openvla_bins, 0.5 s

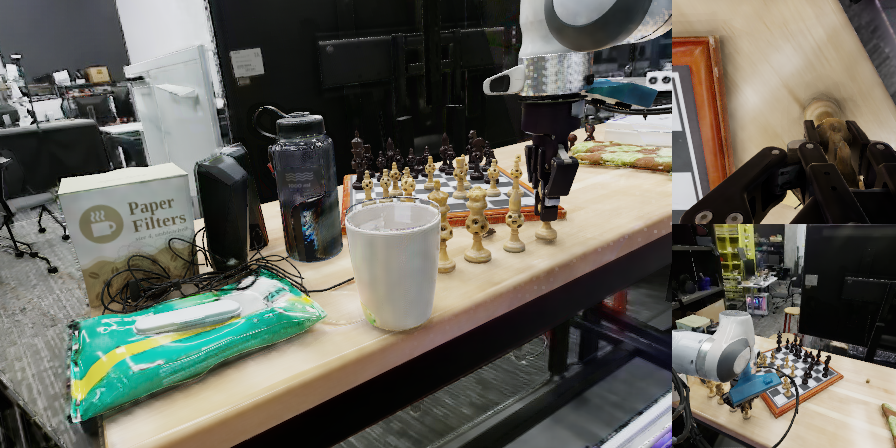R 307 -21 645, 10 94 32, -7 33 -94, 26. Camera 266, -9 -94 -33

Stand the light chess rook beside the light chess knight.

127 131 128 127 127 129 121
